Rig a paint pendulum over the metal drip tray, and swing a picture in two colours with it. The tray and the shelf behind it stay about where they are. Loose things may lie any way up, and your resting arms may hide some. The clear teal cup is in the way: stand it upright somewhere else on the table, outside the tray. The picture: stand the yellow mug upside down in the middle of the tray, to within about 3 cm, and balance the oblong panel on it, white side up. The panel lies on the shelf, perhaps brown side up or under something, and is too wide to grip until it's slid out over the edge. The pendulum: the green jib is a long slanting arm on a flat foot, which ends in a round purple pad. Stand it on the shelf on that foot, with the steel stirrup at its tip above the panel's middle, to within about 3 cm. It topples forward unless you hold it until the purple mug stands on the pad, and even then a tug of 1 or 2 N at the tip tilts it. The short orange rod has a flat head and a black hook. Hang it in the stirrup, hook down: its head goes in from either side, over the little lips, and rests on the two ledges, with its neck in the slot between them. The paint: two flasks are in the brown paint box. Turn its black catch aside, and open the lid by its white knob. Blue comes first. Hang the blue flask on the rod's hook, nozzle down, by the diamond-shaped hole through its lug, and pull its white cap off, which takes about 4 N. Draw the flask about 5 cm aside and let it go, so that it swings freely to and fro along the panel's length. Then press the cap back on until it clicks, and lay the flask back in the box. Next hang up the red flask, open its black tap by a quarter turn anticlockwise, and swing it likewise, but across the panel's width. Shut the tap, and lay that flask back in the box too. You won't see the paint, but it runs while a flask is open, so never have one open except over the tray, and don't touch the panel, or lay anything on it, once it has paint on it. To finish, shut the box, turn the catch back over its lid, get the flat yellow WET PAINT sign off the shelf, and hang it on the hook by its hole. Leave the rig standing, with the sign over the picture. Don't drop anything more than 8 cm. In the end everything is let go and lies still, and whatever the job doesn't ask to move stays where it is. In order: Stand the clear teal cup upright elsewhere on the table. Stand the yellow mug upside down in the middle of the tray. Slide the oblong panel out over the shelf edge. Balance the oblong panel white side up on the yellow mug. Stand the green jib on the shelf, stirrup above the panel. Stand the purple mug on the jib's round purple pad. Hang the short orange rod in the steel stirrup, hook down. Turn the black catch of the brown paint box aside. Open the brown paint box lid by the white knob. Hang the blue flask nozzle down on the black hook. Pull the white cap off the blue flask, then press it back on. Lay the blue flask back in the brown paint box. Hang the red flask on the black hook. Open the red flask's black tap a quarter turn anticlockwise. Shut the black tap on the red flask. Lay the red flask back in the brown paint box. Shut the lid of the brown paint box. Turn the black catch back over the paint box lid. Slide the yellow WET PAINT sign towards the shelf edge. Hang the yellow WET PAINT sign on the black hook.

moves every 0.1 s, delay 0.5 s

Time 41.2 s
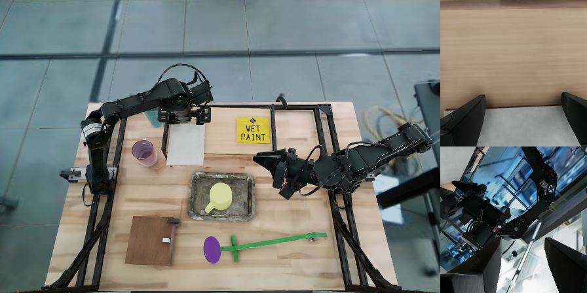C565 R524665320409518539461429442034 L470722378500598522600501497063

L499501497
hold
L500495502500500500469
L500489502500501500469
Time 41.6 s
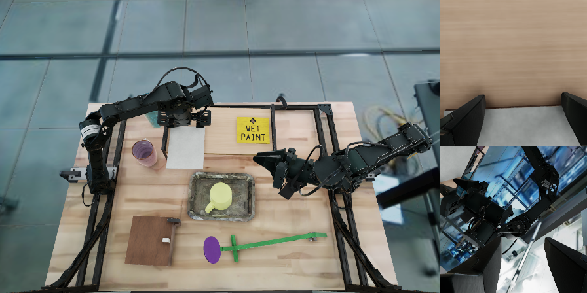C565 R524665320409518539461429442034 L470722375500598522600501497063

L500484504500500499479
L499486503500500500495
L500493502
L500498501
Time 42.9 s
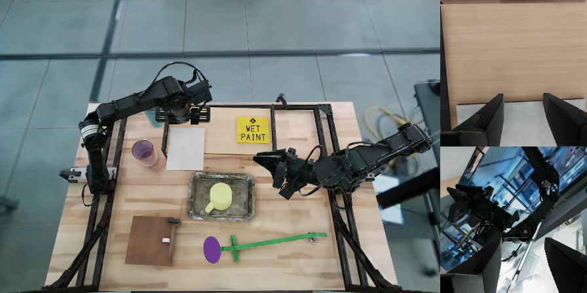C565 R524665320409518539461429442034 L470714375503598522600498497032

L492484491500502494500
L499497498
hold
hold
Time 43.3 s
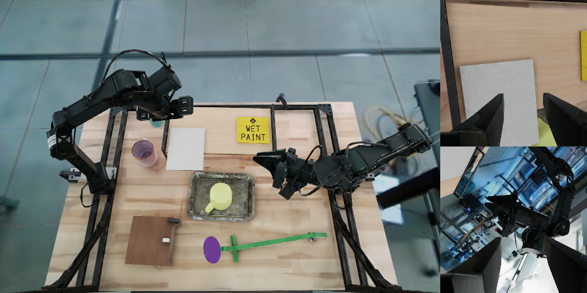C565 R524665320409518539461429442034 L464687364537590522593465491032

hold
hold
R497499500499501501500
R489498499497503503500
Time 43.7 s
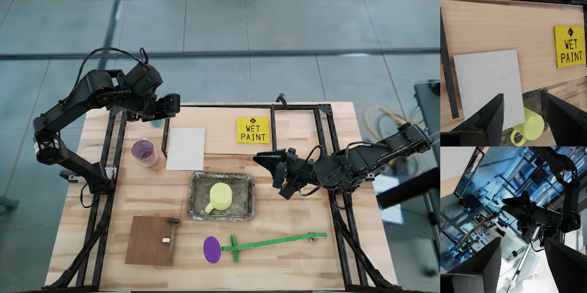C565 R524665320409518539461429442034 L462680360546586521589456488032

R477496499494506506500
R467496499491510510500
R459499499488513513500
R453504499487514515500
R449510500486515517500
R449518501485516519500
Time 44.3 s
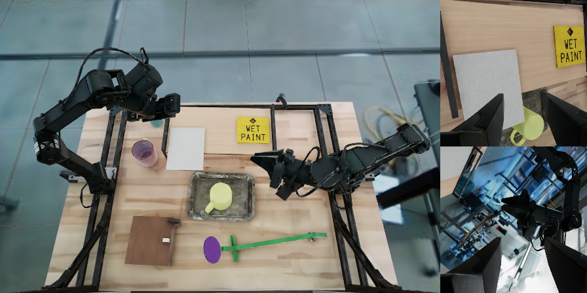C565 R521665320410516541462426445034 L462680360546586521589456488032

R451527502484516520500
R455534503484515520500
R460541505485515520500
R468543506487514519500
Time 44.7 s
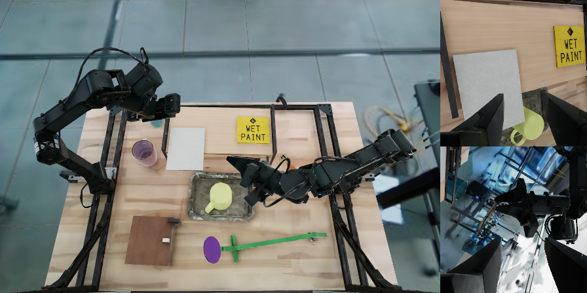C565 R504666319416508554468413463034 L462680360546586521589456488032

R475543506489512517500
R482539506491509514500
R488530505493507511500
R493519503496504507500
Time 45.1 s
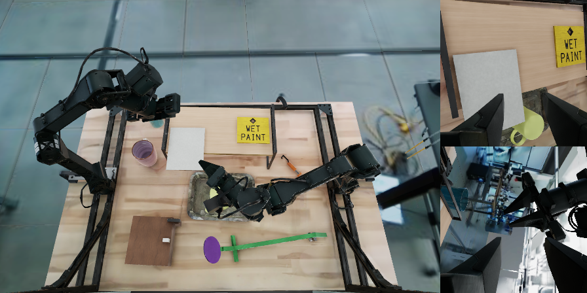C565 R485678320429500571488401488034 L462680360546586521589456488032

R497508501498502503500
hold
hold
hold
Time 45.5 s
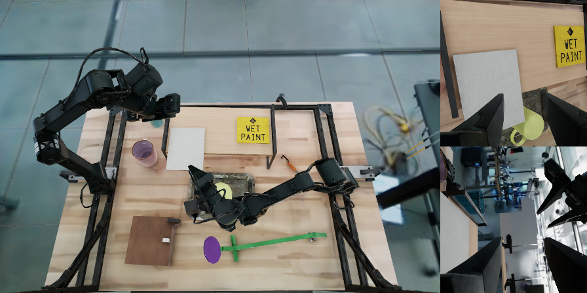C565 R476695323442496581509400502034 L462680360546586521589456488032

hold
R496514502501501497500
R489547505503504491500
R485574509504506486500
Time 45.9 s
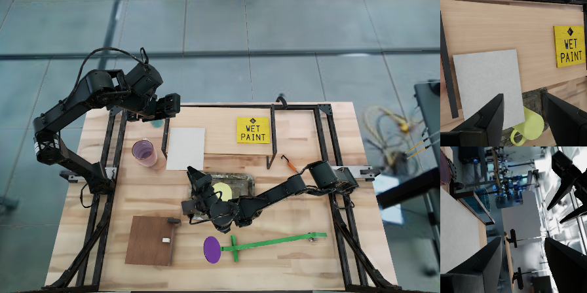C565 R475698323445496583514401504034 L462680360546586521589456488032

R489566510503505488500
R496531506502503494500
R499505501
R500497499
hold
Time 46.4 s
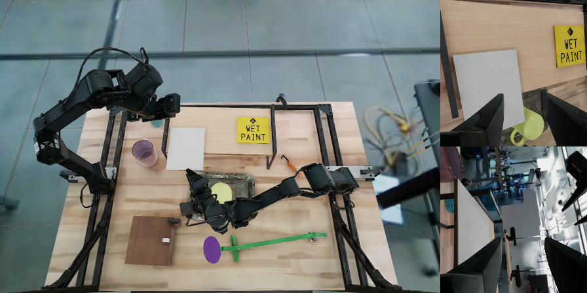C565 R473709325447498585507400502034 L462680360546586521589456488032

hold
hold
R497500505
R494499511
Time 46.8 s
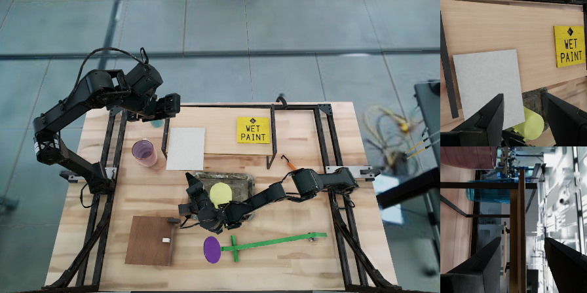C565 R471722327450500587499400499034 L462680360546586521589456488032

R492499513
R494499510500500501500
R494499511
R493499511
R493499511
R494499510
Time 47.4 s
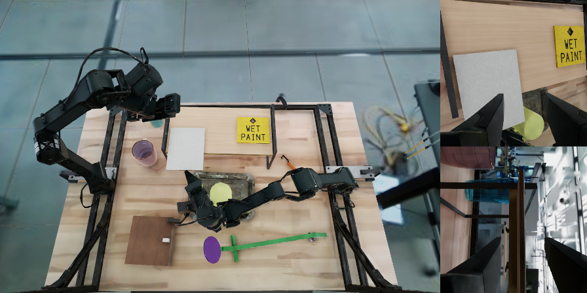C565 R470722329451500587499400499034 L462680360546586521589456488032

R496500506
R496500505
R496500507
R496499508
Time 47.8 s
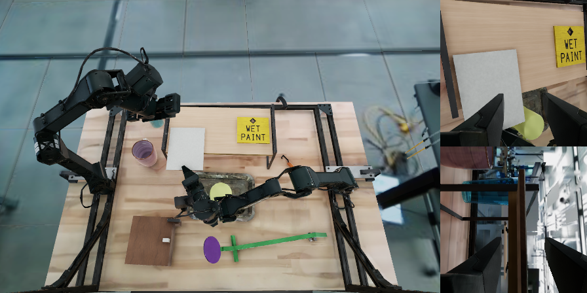C565 R467722334451500587500400499034 L462680360546586521589456488032

R496499507
R496499506
R496500506
R497500504
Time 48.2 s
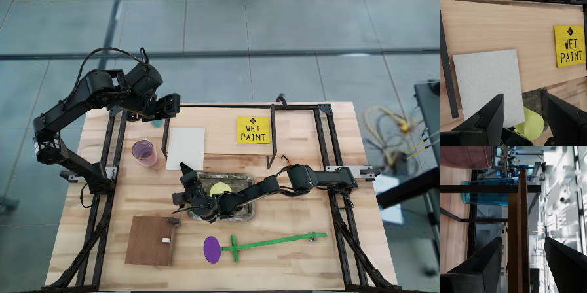C565 R466722336451500587500400500034 L462680360546586521589456488032

R498499503
R499500501500500500466
R500500500500500500466
R500500500500500500478
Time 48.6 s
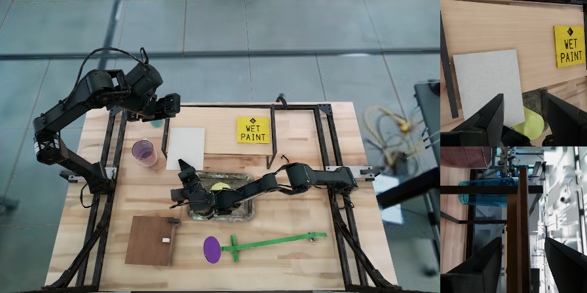C565 R464721339451500587500400500034 L462680360546586521589456488032

hold
hold
hold
R500494500
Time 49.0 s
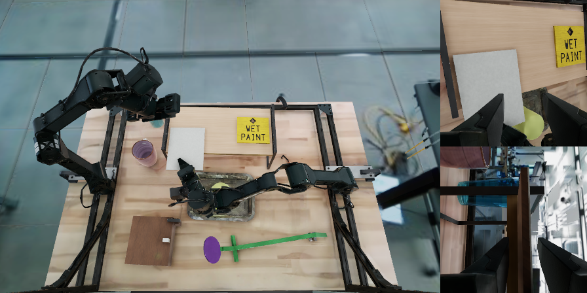C565 R464721341451500587500400500014 L462680360546586521589456488032

R500488500
R500484500
R500489500
R500496500
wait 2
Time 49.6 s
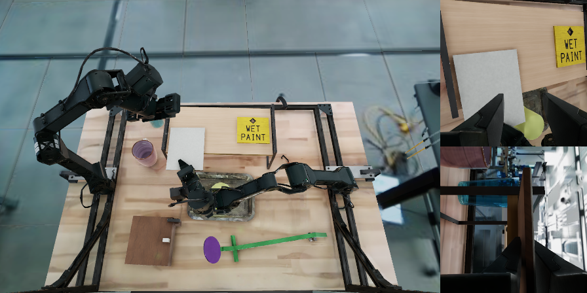C565 R464721341451500587499400500005 L462680360546586521589456488032

hold
hold
hold
hold
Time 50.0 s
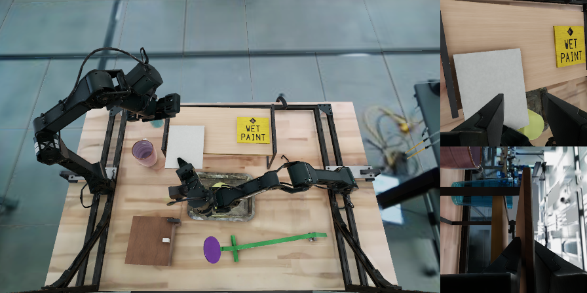C565 R464717341451500587499400500005 L462680360546586521589456488032

R505492498500497500496
R515481494501491498496
R518478493501490497496
R510488495500494498496
R503497498
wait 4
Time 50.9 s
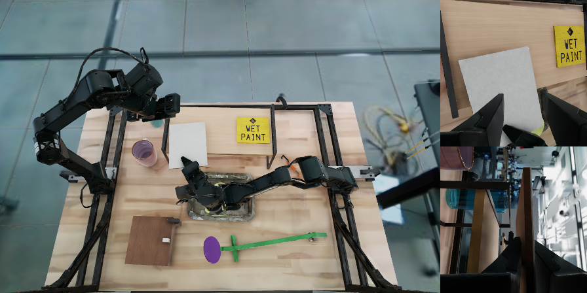C565 R468711338443501582497400499005 L462680360546586521589456488032

R499499500
R498498501500497500496
R497497501501493499496
R497498502501490498496
R497496500501487498496
R497496500501484497496
R498496498501482497496
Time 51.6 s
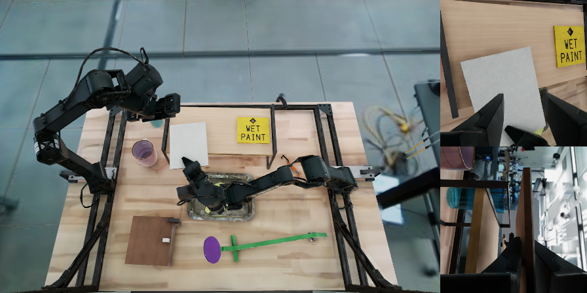C565 R468711338442502581496400499005 L462680360546586521589456488032

R501497496501480496496
R504497493501479496496
R507497490501478497496
R511499488501477497496
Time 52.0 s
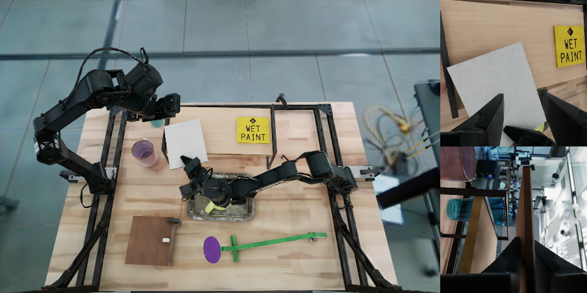C565 R467709339430503572494400499005 L462680360546586521589456488032

R515501486501477497496
R518502484501477497496
R520503483501478498496
R522503483500480498496
